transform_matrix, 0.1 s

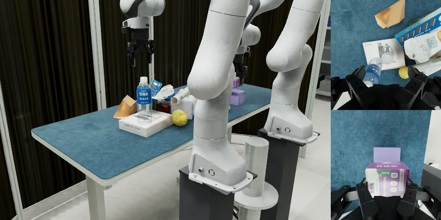R 366 -397 134, 0 -1 -100, -100 -7 0, 60. L 487 149 290, 0 -1 -100, 4 -100 1, 85. Camera -605 1005 564, 69 -64 -34, -68 -74 0
right matrix: 0.069 -0.998 -0.003 0.366 -0.998 -0.069 -0.012 -0.397 0.011 0.004 -1.000 0.134; gripper: 0.060
left matrix: 0.999 0.038 -0.002 0.487 0.038 -0.999 -0.005 0.149 -0.003 0.005 -1.000 0.290; gripper: 0.085

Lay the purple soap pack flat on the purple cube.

right matrix: 0.080 -0.997 -0.003 0.368 -0.997 -0.080 0.001 -0.416 -0.001 0.003 -1.000 0.129
left matrix: 0.999 0.038 -0.002 0.487 0.038 -0.999 -0.006 0.149 -0.003 0.005 -1.000 0.290
